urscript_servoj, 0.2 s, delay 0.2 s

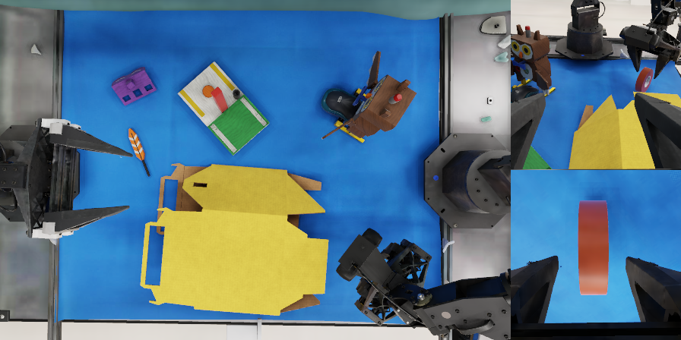R joints 39 -4 40 2 54 75, -180 -255 73, 0 -2 -100, 81 -59 1, 49. L joints -2 -55 69 -2 -11 -1, -7 180 291, -2 -100 -7, -100 1 5, 64. Camera 3 -3 722, 2 0 -100, 2 -100 0
servoj([0.6825, -0.0654, 0.7059, 0.0334, 0.9345, 1.3004]) # right
rq_move(60) # right
servoj([-0.0360, -0.9599, 1.2089, -0.0341, -0.1978, -0.0205]) # left
rq_move(0) # left

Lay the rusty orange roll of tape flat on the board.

servoj([0.6845, -0.0539, 0.7208, 0.0302, 0.9083, 1.3014]) # right
rq_move(65) # right
